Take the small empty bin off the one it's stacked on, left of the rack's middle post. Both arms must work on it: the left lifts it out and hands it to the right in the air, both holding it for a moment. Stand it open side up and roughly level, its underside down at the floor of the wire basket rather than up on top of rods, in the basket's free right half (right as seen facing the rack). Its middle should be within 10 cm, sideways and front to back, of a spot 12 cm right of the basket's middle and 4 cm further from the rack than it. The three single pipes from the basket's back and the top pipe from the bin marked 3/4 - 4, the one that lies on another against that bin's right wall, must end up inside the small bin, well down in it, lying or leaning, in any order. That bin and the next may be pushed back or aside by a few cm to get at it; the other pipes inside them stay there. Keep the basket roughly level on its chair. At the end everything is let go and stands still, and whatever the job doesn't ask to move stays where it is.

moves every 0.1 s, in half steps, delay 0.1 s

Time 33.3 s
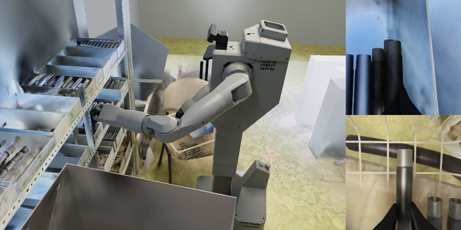C534 R503891740473595486453500588017e598766758 L376764606447576538517466592000e497714530

R500500502500500500494 L502506498
R500500500500500500504 L502506500
L502506500
L502506498
L502504500
L502504498
L502506500
L502504500
R504472499 L501504496500500500514
R508442499 L501504494498500500507
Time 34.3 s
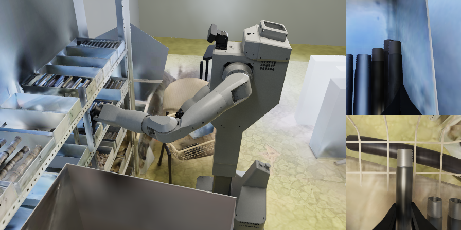C534 R503890739473595486453500588017e598765759 L376764606447576538517466592001e497714530

R510424501 L501504494496500499507
R514424510 L503506492
R517424508 L501506492
R512452502 L501506492e497484496
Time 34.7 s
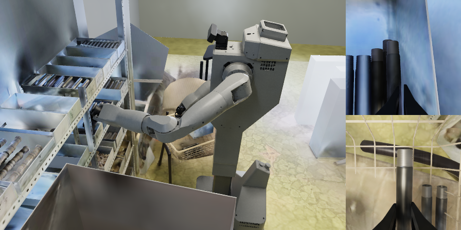C534 R505875739473595486453500589017e604758766 L376764606447576538518466592005e497713529

R517454504 L501506492496500499505e497482496
R523444507 L499502490496498501505
R530428500 L501504490496498501505
R519452509 L501506492
